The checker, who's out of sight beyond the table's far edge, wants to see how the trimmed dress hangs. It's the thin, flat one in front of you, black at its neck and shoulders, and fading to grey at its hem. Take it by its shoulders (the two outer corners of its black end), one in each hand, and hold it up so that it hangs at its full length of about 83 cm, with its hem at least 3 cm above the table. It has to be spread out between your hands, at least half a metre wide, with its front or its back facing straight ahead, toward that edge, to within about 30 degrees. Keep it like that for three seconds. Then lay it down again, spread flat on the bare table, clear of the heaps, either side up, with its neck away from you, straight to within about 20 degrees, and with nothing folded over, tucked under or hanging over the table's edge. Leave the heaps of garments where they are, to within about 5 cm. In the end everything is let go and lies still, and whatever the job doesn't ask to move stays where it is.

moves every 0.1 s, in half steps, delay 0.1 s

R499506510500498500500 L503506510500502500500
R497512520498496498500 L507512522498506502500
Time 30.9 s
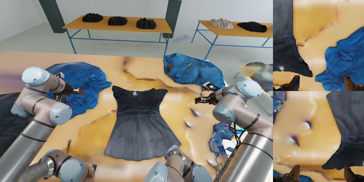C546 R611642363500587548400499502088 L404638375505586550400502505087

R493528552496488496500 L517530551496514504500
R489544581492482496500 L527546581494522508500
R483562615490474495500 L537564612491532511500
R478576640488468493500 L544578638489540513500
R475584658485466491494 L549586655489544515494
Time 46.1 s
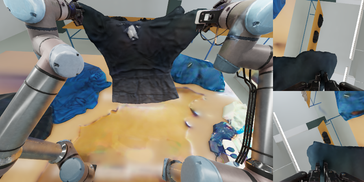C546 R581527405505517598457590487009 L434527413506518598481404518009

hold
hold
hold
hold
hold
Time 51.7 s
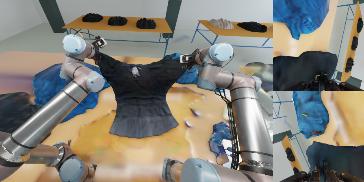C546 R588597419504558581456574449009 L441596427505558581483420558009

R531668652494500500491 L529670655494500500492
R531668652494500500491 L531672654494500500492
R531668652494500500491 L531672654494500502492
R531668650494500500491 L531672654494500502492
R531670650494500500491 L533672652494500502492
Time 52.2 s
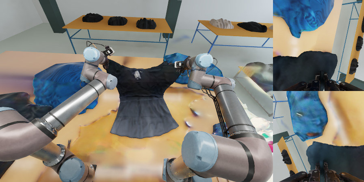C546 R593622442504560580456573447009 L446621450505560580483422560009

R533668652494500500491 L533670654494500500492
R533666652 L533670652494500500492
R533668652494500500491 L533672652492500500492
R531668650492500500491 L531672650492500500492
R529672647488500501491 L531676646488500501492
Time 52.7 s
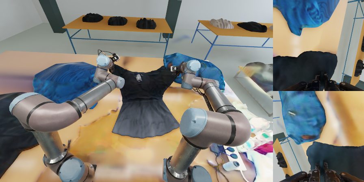C546 R598647465504563578456571445009 L451646473504563578483424563009

R528676641486500501491 L528680643486502501492
R526684635482500501491 L528688637482502501491
R522686631480500501491 L530690632478502501491
R522688629478500501491 L528692631476502501491
R523690627476500501491 L527696627474500502491
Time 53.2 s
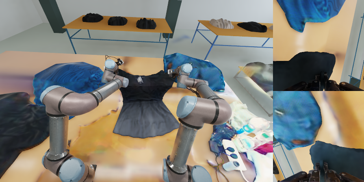C546 R602673486504569573455566440009 L455672495504568573484428568009

R521692623474500502491 L525698625474500502491
R521694621474500502491 L525700621474500502491
R519700613472500502491 L520706611470500502492
R516704605470500502491 L516710603468500502492
R511702589468500502491 L511706589466500502492
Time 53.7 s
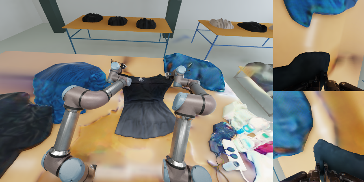C546 R606701505504578563455557432009 L459700514504577563484438577009

R507696578468500502491 L507702578466500502492
R504674564470500502491 L504680562470500502492
R501654552474500502491 L503658552474500502492
R498618538480500501491 L502622536480500501492
R498590526484500501491 L502592526484500501492
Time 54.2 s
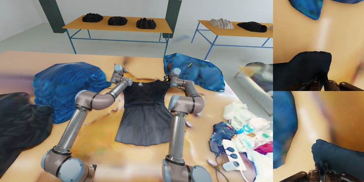C546 R607728517503586550454546424009 L460727526503586550485451586009

R497558516490500501491 L501562514488500501491
R496536508494500500491 L500540508492500500491
R496520504 L502524502
R496512502 L502516500
R496508500 L502512498
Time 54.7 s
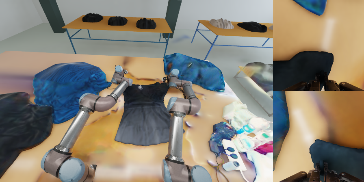C546 R607737519503589546454542422010 L460736528503589546485455588009

R498506500 L502510498
R498504500 L502508498
R498504500 L502506498
L502504498
hold
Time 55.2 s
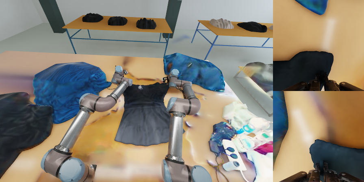C546 R607738519503589545454542422009 L460737528502589545485456589009

hold
hold
R498498500500500500517 L500500500500500500517
R498498500500500500517 L502500500500500500517
R498498500500500500517 L502500500500500500517
R498498500500500500517 L502498500502500500517
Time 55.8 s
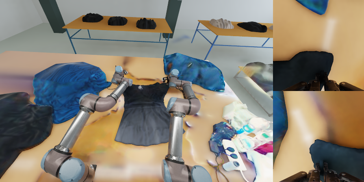C546 R607738519503589545454541422012 L460737528503589545485456589014

R504498500500500500512 L498496500502500500507
R506498500 L496498500
R506498500 L498494500
R506498500 L498490502
R504498500 L498490502
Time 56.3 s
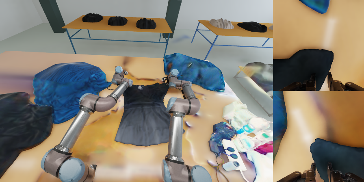C546 R607738519503589545454541421026 L460738528503589545485456588026

L498494502
hold
hold
R500498500500500500518 L500500500500500500518
R500498500500500500518 L500502500500500500518
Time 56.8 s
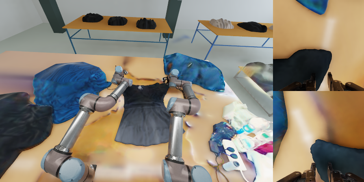C546 R607738519503589545454541421026 L460737528503589545485455588026

R500498500500500500518 L502502500498500500518
R500498500500500500518 L502502500498500500517
R500498500500500500507
L500508498
L500512498
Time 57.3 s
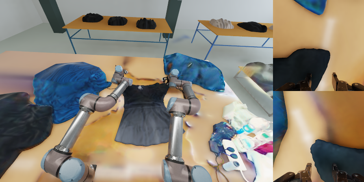C546 R607738519503589545454541421044 L460736528503589545485456588044

L500508498
L500506500
hold
hold
hold
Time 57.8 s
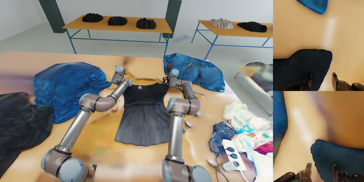C546 R607738519503589545454541421044 L460737528503590544485456589044

R500494498500500500504 L500490498502500500504
R500488496 L500484496
R499466484 L499460482
R498446470 L498432472
R497416446 L499400448
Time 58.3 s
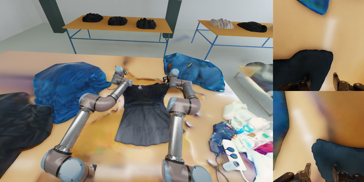C546 R607736519503589545454541422047 L460737527503589545485456589048

R496392428 L498380430
R495380412 L497368414
R494376404 L496364404
R495396414 L495386414
R496418426 L496406426
